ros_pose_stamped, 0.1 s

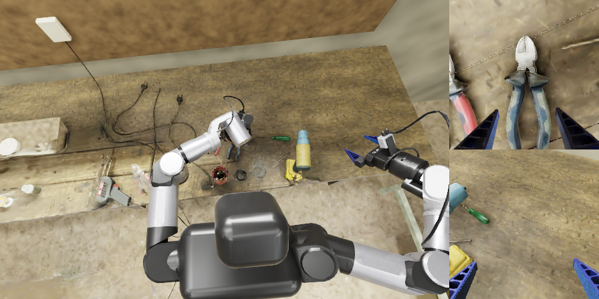R 345 -524 227, 74 38 -56, 47 -88 2, 103. L 462 -56 59, 22 -8 -97, -34 -94 0, 62. Camera 75 24 1083, 33 -2 -95, -9 -100 -1
right_pose: {position: {x: 0.3454, y: -0.5240, z: 0.2271}, orientation: {x: -0.857, y: -0.216, z: -0.456, w: 0.105}}
right_gripper: {position: 0.1034}
left_pose: {position: {x: 0.4621, y: -0.0561, z: 0.0589}, orientation: {x: 0.977, y: -0.174, z: 0.118, w: 0.022}}
left_gripper: {position: 0.0615}

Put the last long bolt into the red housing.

left_pose: {position: {x: 0.4614, y: -0.0567, z: 0.0752}, orientation: {x: 0.977, y: -0.174, z: 0.119, w: 0.023}}
left_gripper: {position: 0.0628}
